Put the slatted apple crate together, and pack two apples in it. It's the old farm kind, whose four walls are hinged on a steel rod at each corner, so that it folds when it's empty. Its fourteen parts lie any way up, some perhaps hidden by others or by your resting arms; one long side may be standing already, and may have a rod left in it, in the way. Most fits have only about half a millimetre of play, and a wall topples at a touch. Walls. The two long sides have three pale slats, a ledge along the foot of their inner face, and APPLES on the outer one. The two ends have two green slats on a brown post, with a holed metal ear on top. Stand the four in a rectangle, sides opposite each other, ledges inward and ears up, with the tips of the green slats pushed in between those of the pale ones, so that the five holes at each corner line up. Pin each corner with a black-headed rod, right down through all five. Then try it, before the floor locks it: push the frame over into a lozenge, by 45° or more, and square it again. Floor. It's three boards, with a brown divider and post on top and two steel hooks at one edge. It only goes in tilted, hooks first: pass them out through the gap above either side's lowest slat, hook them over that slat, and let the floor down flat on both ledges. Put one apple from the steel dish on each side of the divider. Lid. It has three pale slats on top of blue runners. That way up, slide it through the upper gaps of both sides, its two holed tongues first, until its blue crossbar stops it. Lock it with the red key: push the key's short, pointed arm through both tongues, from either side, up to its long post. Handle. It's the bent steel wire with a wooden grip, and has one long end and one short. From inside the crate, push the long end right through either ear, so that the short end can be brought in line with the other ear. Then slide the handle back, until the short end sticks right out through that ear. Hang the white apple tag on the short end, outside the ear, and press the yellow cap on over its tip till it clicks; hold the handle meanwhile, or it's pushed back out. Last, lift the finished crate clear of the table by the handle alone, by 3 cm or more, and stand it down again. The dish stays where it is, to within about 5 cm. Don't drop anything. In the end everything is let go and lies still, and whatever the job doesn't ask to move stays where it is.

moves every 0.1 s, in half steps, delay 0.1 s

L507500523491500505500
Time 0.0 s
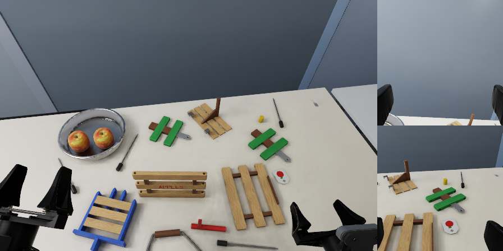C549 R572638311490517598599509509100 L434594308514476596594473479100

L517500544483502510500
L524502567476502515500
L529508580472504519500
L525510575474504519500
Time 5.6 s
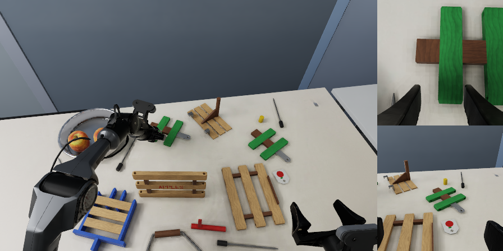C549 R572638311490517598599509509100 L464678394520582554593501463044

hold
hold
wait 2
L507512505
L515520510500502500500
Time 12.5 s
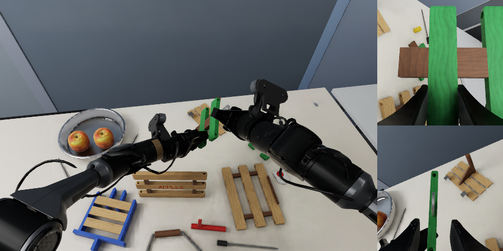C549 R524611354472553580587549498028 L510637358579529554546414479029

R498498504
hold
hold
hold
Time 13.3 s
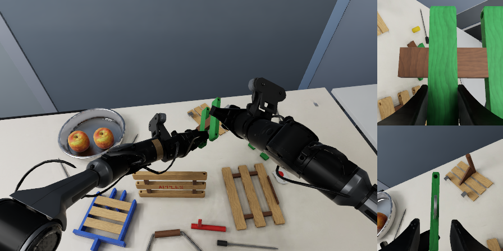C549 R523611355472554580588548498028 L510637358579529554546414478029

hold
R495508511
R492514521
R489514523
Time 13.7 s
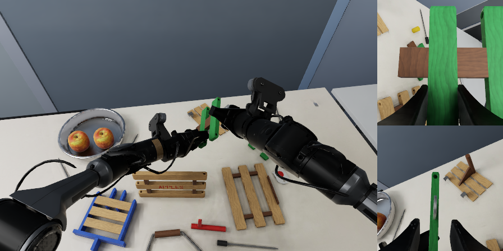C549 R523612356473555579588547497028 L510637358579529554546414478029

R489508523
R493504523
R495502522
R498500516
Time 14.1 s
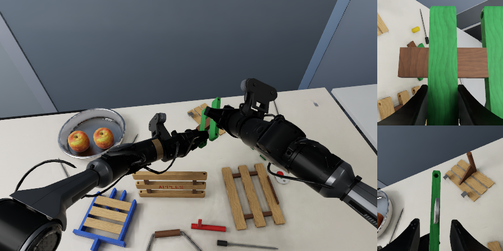C549 R521615358473555579589546498028 L510637358579529554546414478029

R498500516
R498500518504500504500
R498502520
R498500518
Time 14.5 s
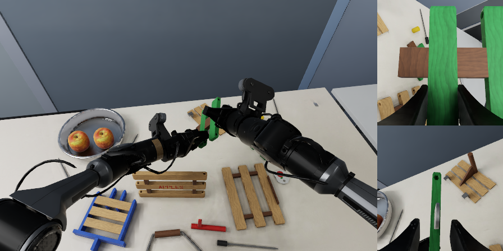C549 R520616360473555579588547498028 L510637358579529554546414478029

R499498512
R499494508
R501492506
R501492506
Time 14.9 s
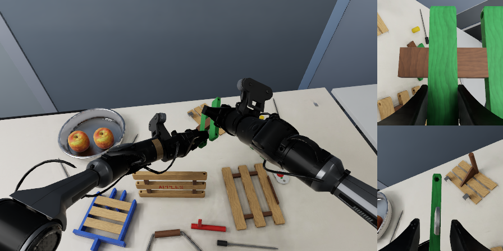C549 R520617361472555579588547498028 L510637358579529554546414478029

R501494506
R502496504
R502496502
hold
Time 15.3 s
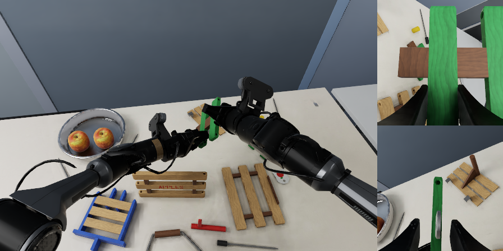C549 R520616362472554579588548499028 L510637358579529554546414478029

hold
hold
hold
R500500500500500500472
R500500500500500500472
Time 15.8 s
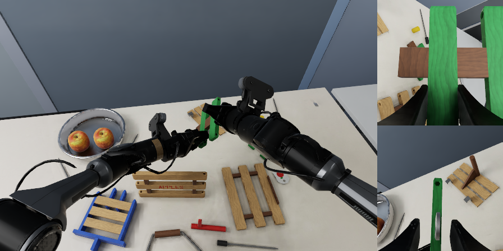C549 R520616362472554580588548499014 L510637358579529554546414478029

R500500500500500500487
hold
hold
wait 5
L500502500500500500515
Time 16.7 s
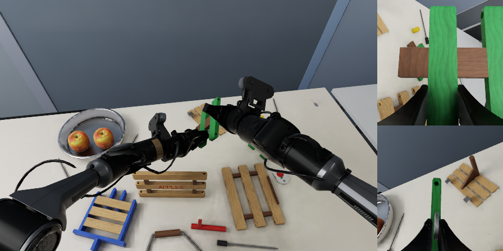C549 R520616362472554580588548499003 L510637358579529554546414478029

L500500500500500500515
L500502500500500500510
L500504500
L500506500
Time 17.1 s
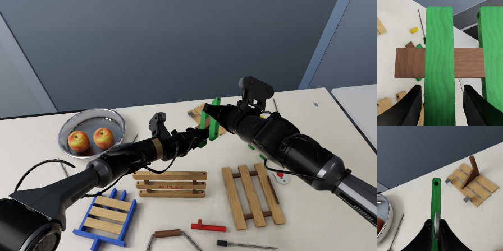C549 R520616362472554580588548498003 L510636358580528554546414477042

L498506502
L487500492
L476498485
L472496481
L470498482
L474502485
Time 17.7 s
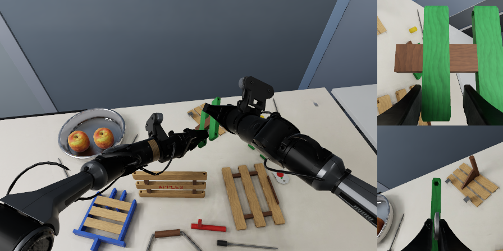C549 R520616362472554580588548498003 L508634356580528554545414477042

L478504485
L482504486
L482504486
L482506486
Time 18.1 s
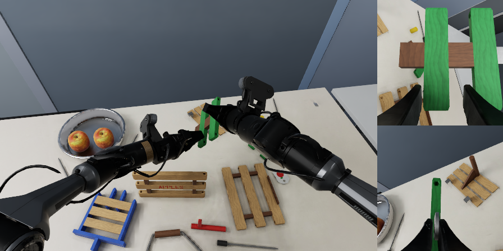C549 R520616362472554580588548498003 L505633354580527554545414477042

L483506488
L489508493
L493510495
L495510495
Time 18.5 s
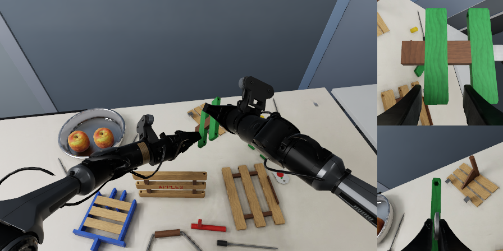C549 R520616362472554580588548498003 L503633353580527554545414477042

L495510495
L495510495
L496508498
L498504498
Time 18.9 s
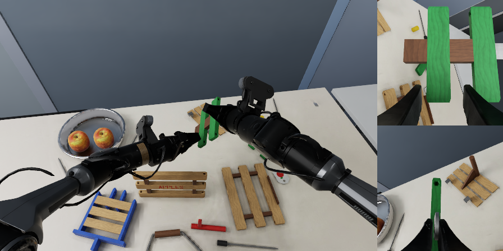C549 R520616362472554580588548498003 L502633353580528554546414477042

hold
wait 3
R503528506495502491498 L486496513502494500500
R507558513490504483498 L471490527506488499500
R513582514485504476498 L455486537508482499500
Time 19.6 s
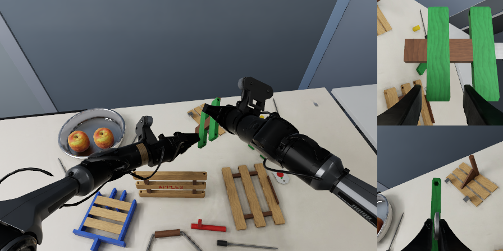C549 R520618363473555579588547498003 L501633353579528554546414477042

R519592508481506472498 L447484544508476499500
R520588504483506472498 L447486544508476501500
R517588492482506468498 L438488547508472501500
R510590481480504465498 L430490552508470501500
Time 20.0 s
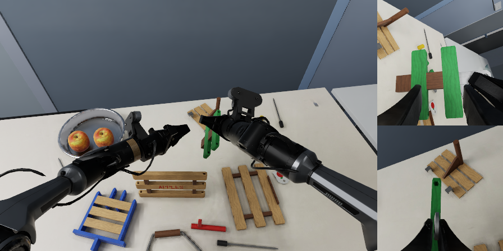C549 R522633365484566574595531492003 L493630360572524565548415478042

R509574477483502470498 L436492545506474503500
R500560468487498470498 L458498529504482502500
R492548463489496473498 L480500514500490502500
R492538463491496475498 L491502505
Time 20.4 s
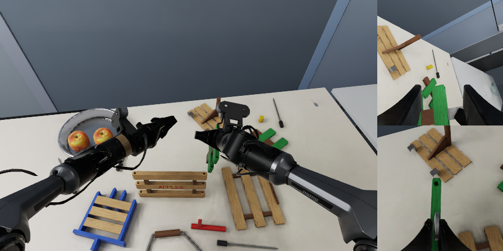C549 R521642361492572568598518492003 L486629365566522572550416481042

R492530465492496479498 L496504504
R496522469494498481498 L496504504
R499516476496498485498 L496504504
R501514478497500488498 L498504504
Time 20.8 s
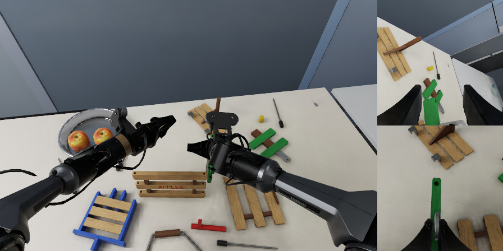C549 R517646356496575566600509496003 L485629365565522573550416481042

R500510482499500488498
R502510482499500488498
R506510485497500490498
R508508485497500490498
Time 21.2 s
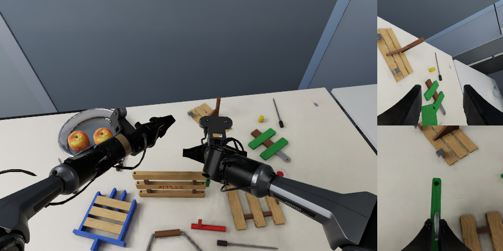C549 R515647354497575566600506498003 L485630365564523573551416482042

R506508485497500490498
R504508482497500490498
R506508487499500492498
R509506491499500494498
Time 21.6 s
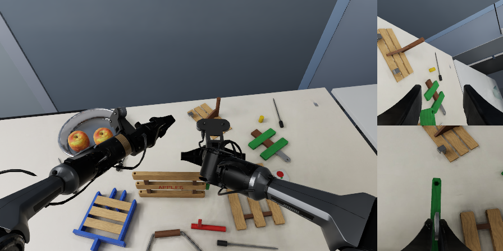C549 R514648352498576565600503499003 L485630365564523573551416482042

R511506495499502494498
R513504495499502494498
R513504495499502494498
R511504495499502494498
R509504495
R508502497
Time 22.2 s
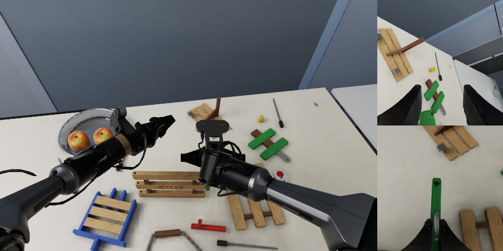C549 R514648351499576565600502499003 L485630365564523573551416482042

R506502499
hold
hold
hold
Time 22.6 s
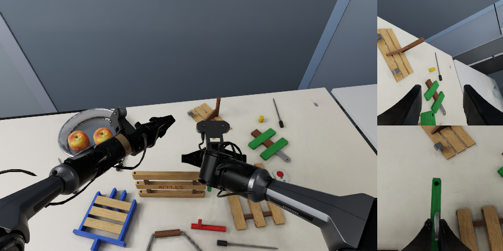C549 R515648351500576565600501499003 L485630365564523573551416482042

hold
R500510500
R500520498
R500524498
R498520498
R492512501
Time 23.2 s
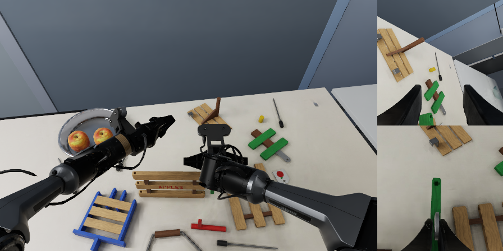C549 R517651350503577564600498498003 L485630365564523573551416482042

R488506501
R484504502
R482502502
R480502502
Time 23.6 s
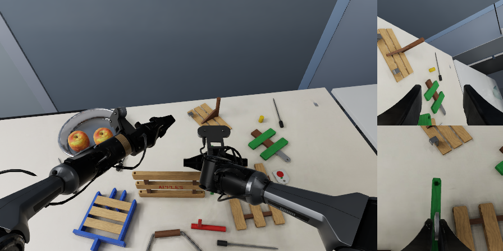C549 R517652351503576564600498498003 L485629366564523573551416482042

R478502501
R476502501
R476502501
R474502499
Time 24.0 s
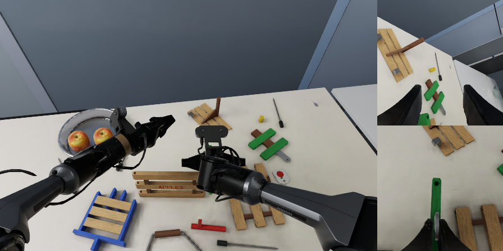C549 R515652351503576565600498499003 L485629366564523573551416482042

R474502499
R472500499
R470500499499502506498
R476500499497502506498
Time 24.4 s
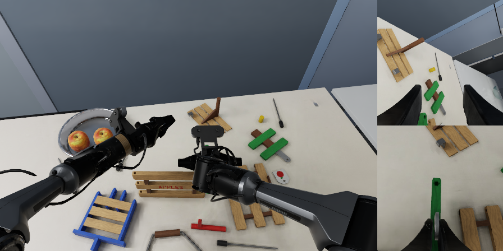C549 R513652351502576565600498499003 L485629366564523573551416482042

R482500498497502506498
R488500499497502506498
R490500499
R490500497
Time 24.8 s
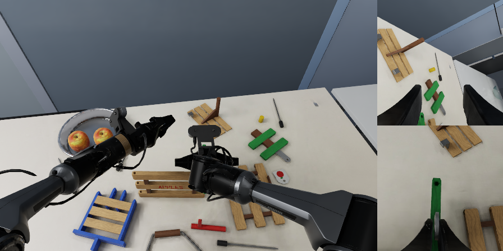C549 R511652351502576565600498499003 L485629366564523573551416482042

R490500497
R492500497
R494500499
R496500500
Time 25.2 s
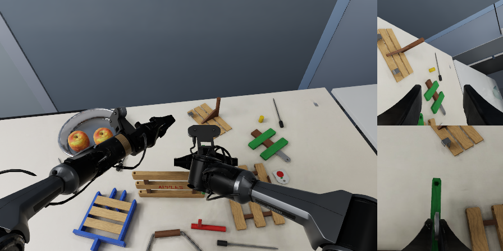C549 R510652351501576564600500499003 L485629366564523573551416482042

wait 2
R496500500
R494498497
R494500497
R496500498
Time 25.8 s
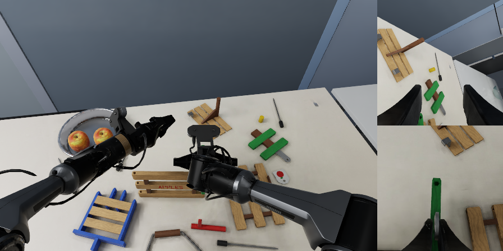C549 R510652351501577564600500498003 L485629366564523573551416482042

hold
hold
R500500500500500500525
R500500500500500500525
R500500500500500500517
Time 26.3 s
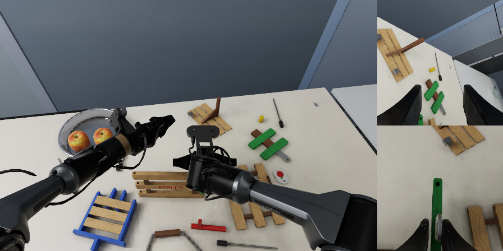C549 R509652350501577564600500499018 L485629366564523573551416482042

hold
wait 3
R501482488
R501466474
R500454462500498498500
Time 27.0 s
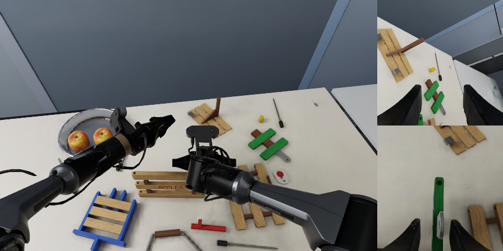C549 R509651349501577564600500499027 L485629366564523573551416482042

R503448456500496496500
R510456451495486487500
R512468445492474479500
R515478439489466475500
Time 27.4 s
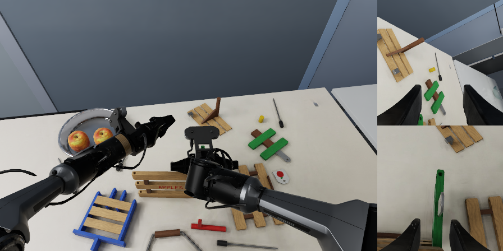C549 R508644343500577564600498503027 L485629366564523573551416482042

R516488435485462474500
R518498432481460474500
R520504432481458476500
R518510432478458477500
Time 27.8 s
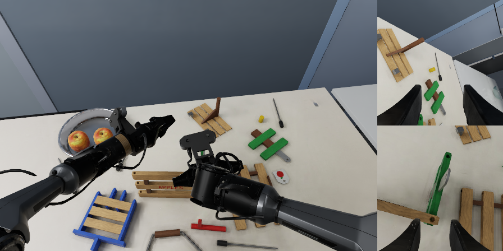C549 R509641334497582557596487523027 L485629366564523573551416482042

R518514434478458477500
R516520435478458479500
R516524435478456479500
R513528437476456481500
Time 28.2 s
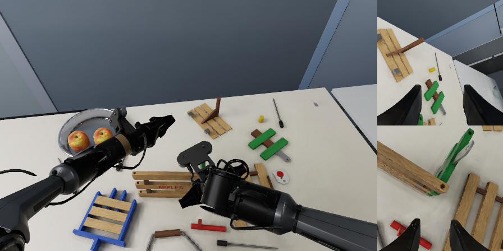C549 R511643324494588547587481546027 L485629366564523573551416482042

R513530439476456481500
R513532443478456483500
R512536445478458483500
R512540449478458483500
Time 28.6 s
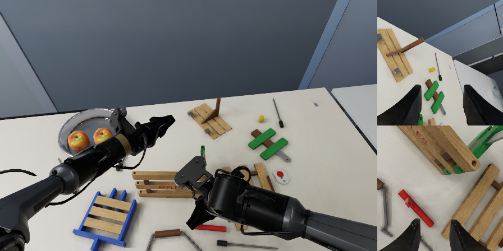C549 R512648314493594532569482570027 L485629366564523573551416482042

R514544451478456483500
R515550455478456481500
R515554459478456481500
R516562468478458481500
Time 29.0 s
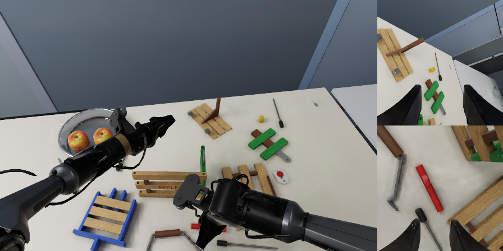C549 R513654308495598520552485584027 L485629366564523573551416482042

R519568472478458481500
R521568476478462481500
R522562480480466482500
R520554484484472484500
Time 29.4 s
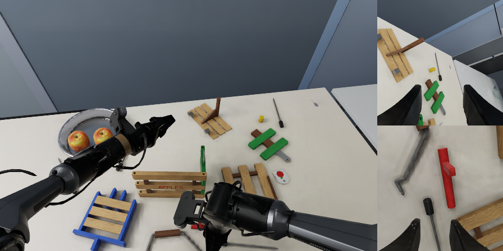C549 R515664303503600508530491595027 L485629366564523573551416482042

R519544488487478488500
R517538490489484491500
R517532494491486491500
R515528494493490493500
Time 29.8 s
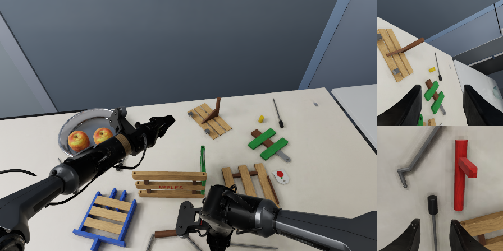C549 R517670302509600503518496598027 L485629366564523573551416482042

R515526494493490493500
R515524494493492493500
R515524494493490493500
R515522494493492495500
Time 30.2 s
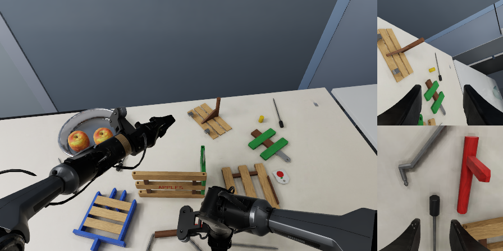C549 R518673301512599501513498599027 L485629366564523573551416482042

R513518495494494497500
R509512495
R507508495
R507508495
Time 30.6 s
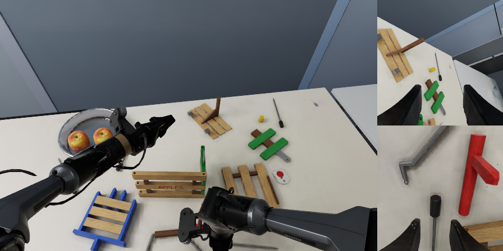C549 R519675301513599499510499599027 L485629366564523573551416482042

R507508495
R506508497
R506506497
R504504498
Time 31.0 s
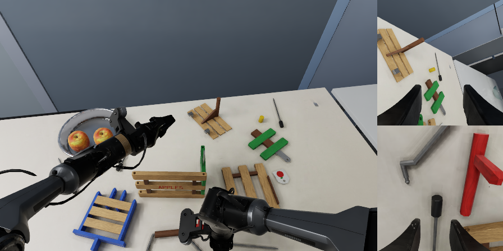C549 R519675301514599499510500600027 L485629366564523573551416482042

hold
hold
hold
R504516500
R506528503
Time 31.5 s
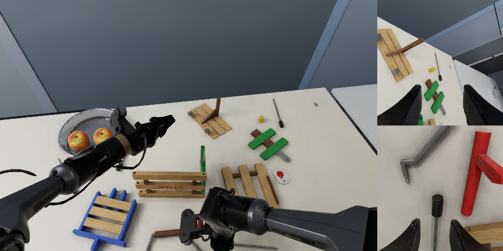C549 R520676301514599498510501600027 L485629366564523573551416482042

R506532503502500498500
R504528502
R502522504
R501520506
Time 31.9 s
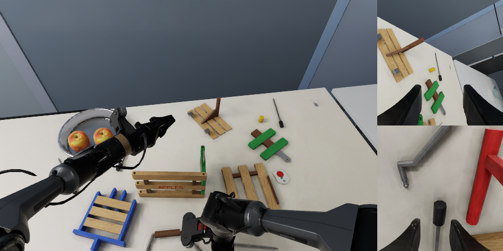C549 R521681300514599497510502599027 L485629366564523573551416482042

R501514506
R502512504
R504512504
R504516504
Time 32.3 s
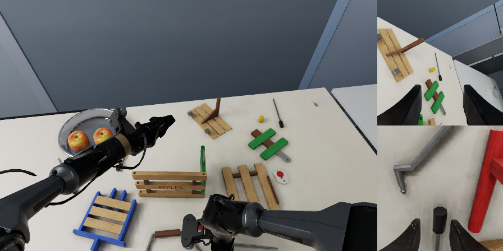C549 R521684300514599497510501600027 L485629366564523573551416482042

R503514506
R501508506
R501502506
R501500506
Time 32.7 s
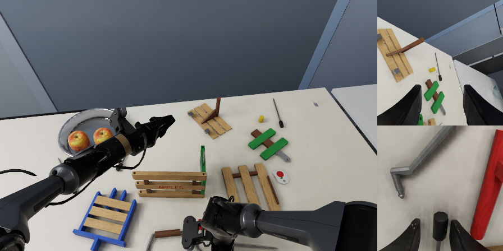C549 R521686300514599497510501600027 L485629366564523573551416482042

R501500506
R501500506
R502500504
hold
hold
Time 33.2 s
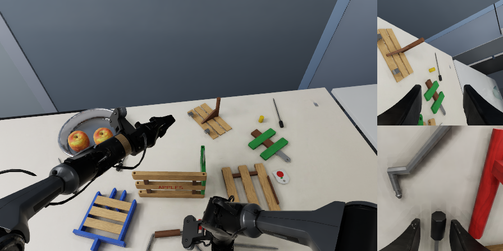C549 R521686301514599498510500600027 L485629366564523573551416482042

hold
hold
R500500500500498500479 L499478478508502501500
R500500500500500500479 L499460454514504500500
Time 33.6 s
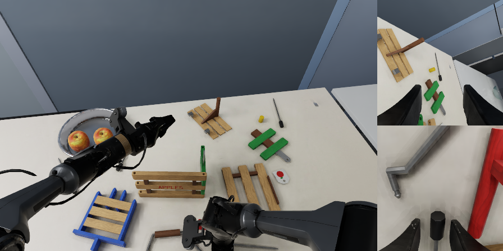C549 R521686301514599499510500600022 L485629365564523574551416482042

R500500500500500500491 L499462458512504499500
R500500498498500500494 L499462443514504500500
R500500498498500500494 L496466429514504500500
R500500498500500500494 L492466412516504500500
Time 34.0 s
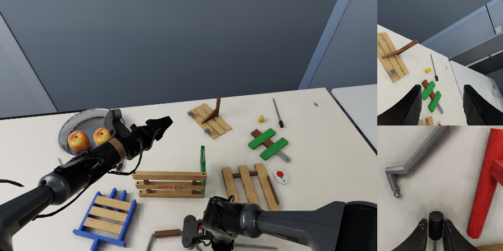C549 R521686301514599499510500600014 L483624357564519575552418476042

L495472435514504500500
L494488433510504499500
L490506426506502501500
L488516412
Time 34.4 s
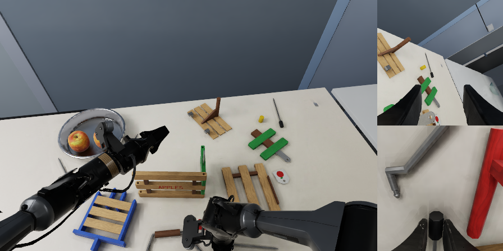C549 R521686301514599499510500600014 L481621348564515575553420471042

L494510433
R500486500 L497518437
R502472500 L497530435500502496500
R500460502 L497542425496502496500
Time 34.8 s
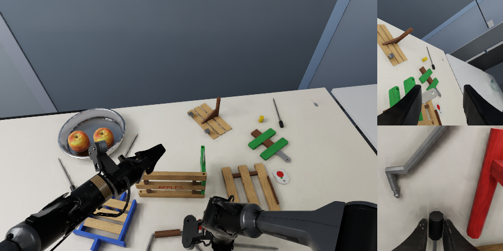C549 R521685301514599499510500600014 L480625337564516575553421471042

R498460502 L497532443
R487448511507504513490 L500512466
R480438520514510522490 L502498484
R474422529520516533490 L503492490
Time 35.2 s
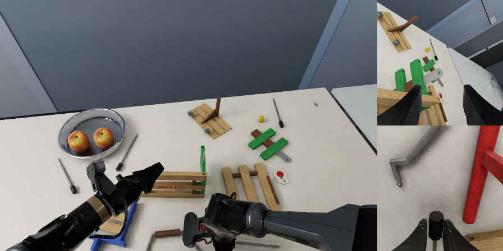C549 R521680302512599501510498599014 L479630329564517575553419473042

R474416535524520537490 L503494490
R478414538525520541490 L503494490
R479416542527520541490 L503496490
R483416546529518542490 L503496494
